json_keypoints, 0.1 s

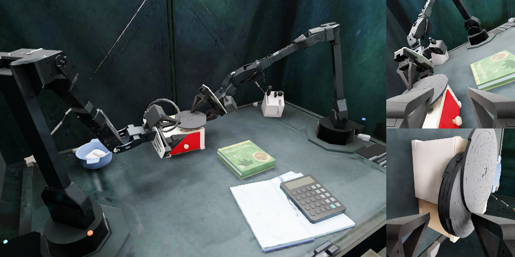R 279 -12 90, 3 80 -59, 3 59 80, 55. L 148 121 130, 7 -99 -9, -89 -2 -45, 47. Camera -478 415 509, 77 -42 -48, -48 -88 -1
{"right": {"points": [275.3, -108.3, 161.4, 277.9, -34.2, 59.9, 280.3, 10.4, 120.4]}, "left": {"points": [140.5, 240.5, 141.0, 118.4, 120.8, 114.7, 178.1, 121.8, 145.2]}}

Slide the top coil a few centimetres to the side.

{"right": {"points": [276.3, -110.7, 168.4, 276.7, -34.8, 68.1, 278.3, 8.8, 129.3]}, "left": {"points": [101.3, 237.5, 140.5, 90.0, 115.8, 118.3, 141.4, 121.0, 156.2]}}
